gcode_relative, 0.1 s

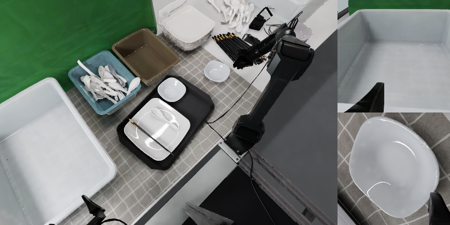R 238 -572 74, 34 34 -88, -59 -65 -48, 20. L 184 305 193, 98 4 -18, 3 -100 -2, 98. Camera 34 60 774, 31 -28 -91, -66 -75 0

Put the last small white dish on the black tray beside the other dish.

T1 G91 G1 X0.8 Y0.8 Z-1.2 A0.0 B0.0 C0.0 S21.2
T2 G91 G1 X0.0 Y0.0 Z0.0 A0.0 B0.0 C0.0 S99.8
